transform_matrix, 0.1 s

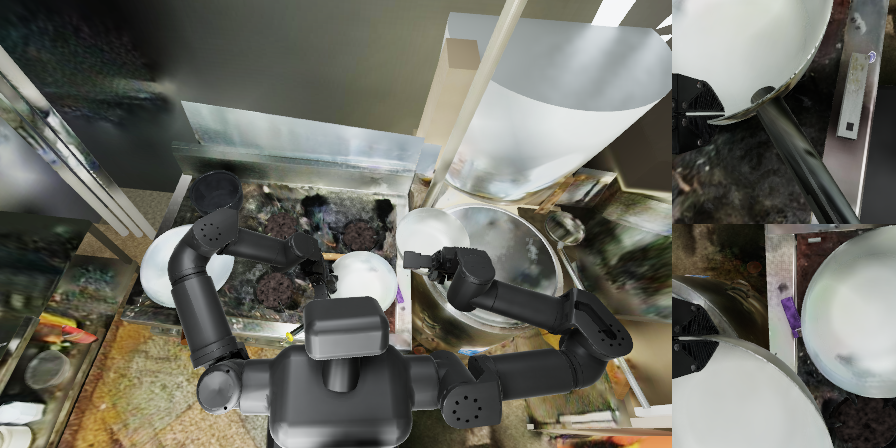R 351 -307 226, 23 -3 -97, 97 -10 23, 4. L 352 11 67, 2 -23 -97, -11 97 -23, 4. Camera -87 27 1232, 52 -3 -85, -1 -100 3
right matrix: 0.101 0.968 0.232 0.351 0.995 -0.097 -0.027 -0.307 -0.004 0.234 -0.972 0.226; gripper: 0.004
left matrix: -0.994 -0.106 0.016 0.352 -0.107 0.966 -0.234 0.011 0.009 -0.234 -0.972 0.067; gripper: 0.004

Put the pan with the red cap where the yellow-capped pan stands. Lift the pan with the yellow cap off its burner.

right matrix: -0.064 0.970 0.233 0.342 0.998 0.063 0.012 -0.276 -0.004 0.233 -0.972 0.226; gripper: 0.000
left matrix: -0.994 -0.106 0.023 0.354 -0.109 0.966 -0.233 0.011 0.003 -0.234 -0.972 0.064; gripper: 0.027
